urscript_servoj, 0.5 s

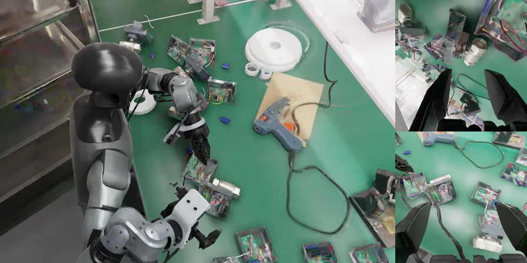R joints 24 -64 -94 -38 58 85 65, 171 -269 203, 71 35 -61, 42 -91 -3, 82. L joints -72 34 -43 -14 29 -36 -71, 237 -69 106, 17 -65 -75, 38 74 -56, 41. Camera 74 -572 972, 15 56 -82, 96 -27 0
servoj([0.4121, -1.1192, -1.6409, -0.6580, 1.0107, 1.4893, 1.1403]) # right
rq_move(0) # right
servoj([-1.2637, 0.5934, -0.7423, -0.2463, 0.5139, -0.6301, -1.2451]) # left
rq_move(126) # left

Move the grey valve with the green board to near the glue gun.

servoj([-1.4029, 0.4644, -0.8236, -0.0719, 0.5806, -0.7344, -1.2204]) # left
rq_move(129) # left
